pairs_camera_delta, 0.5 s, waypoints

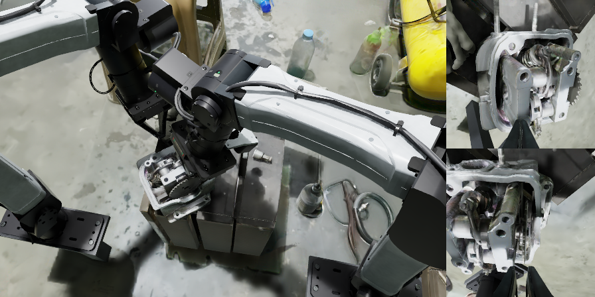R -54 35 611, -28 48 83, 51 81 -29, 10. L -117 -32 643, 25 70 67, 51 50 -71, 0. Camera 701, 0 -45 -90

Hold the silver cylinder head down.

R: position x=-3 y=+11 z=+14 rotation rx=-1.8 ry=+2.1 rz=-0.1 grip=-1 | L: position x=+7 y=+16 z=+3 rotation rx=-4.3 ry=+1.7 rz=+2.7
